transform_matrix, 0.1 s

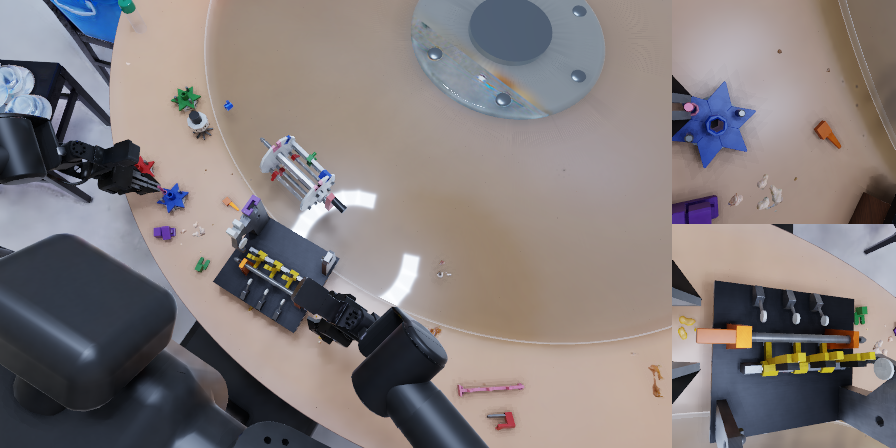R 221 -150 153, 0 50 -87, 100 1 0, 43. L 265 378 59, 27 -40 -88, -83 -56 0, 6. Camera 162 -221 1010, 26 16 -95, 52 -85 0
right matrix: -0.009 1.000 -0.005 0.221 0.866 0.010 0.500 -0.150 0.500 0.000 -0.866 0.153; gripper: 0.043
left matrix: 0.494 -0.828 0.265 0.265 -0.727 -0.561 -0.396 0.378 0.477 0.003 -0.879 0.059; gripper: 0.006

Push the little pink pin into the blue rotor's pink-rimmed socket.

right matrix: -0.008 1.000 -0.006 0.221 0.866 0.010 0.499 -0.150 0.499 -0.001 -0.866 0.153; gripper: 0.044
left matrix: 0.492 -0.829 0.266 0.264 -0.729 -0.559 -0.395 0.377 0.476 0.001 -0.879 0.057; gripper: 0.000
